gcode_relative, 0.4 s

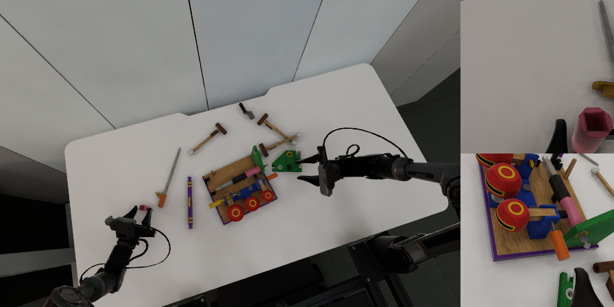R 304 -158 147, 39 72 -57, 90 -16 41, 44. L 362 378 48, 76 -42 -50, -48 -88 1, 44. Camera 197 119 916, 29 -10 -95, -33 -94 0

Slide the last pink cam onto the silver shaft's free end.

T1 G91 G1 X0.0 Y0.0 Z0.0 A0.0 B0.0 C0.0 S43.5
T2 G91 G1 X0.3 Y0.3 Z-0.1 A0.0 B0.0 C0.2 S0.0
